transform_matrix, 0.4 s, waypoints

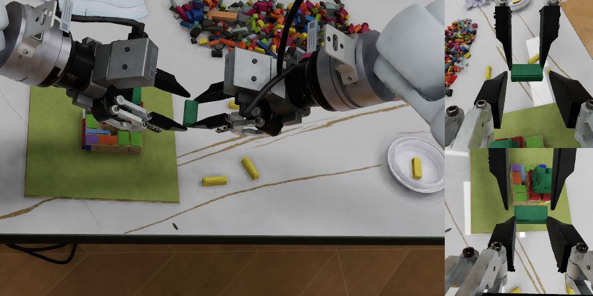R 560 -259 115, 33 56 -76, 94 -16 30, 31. L 562 -234 116, 0 -87 -50, -94 17 -30, 43. Camera -15 -13 854, 55 -28 -78, -16 -96 23
right matrix: -0.043 0.942 0.334 0.560 0.813 -0.161 0.560 -0.259 0.581 0.295 -0.758 0.115; gripper: 0.031
left matrix: -0.344 -0.939 0.002 0.562 -0.469 0.170 -0.867 -0.234 0.814 -0.299 -0.499 0.116; gripper: 0.043

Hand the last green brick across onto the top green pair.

right matrix: -0.043 0.942 0.332 0.560 0.813 -0.160 0.560 -0.259 0.581 0.294 -0.759 0.115; gripper: 0.019
left matrix: -0.341 -0.940 0.007 0.565 -0.479 0.167 -0.862 -0.236 0.809 -0.298 -0.507 0.113; gripper: 0.021
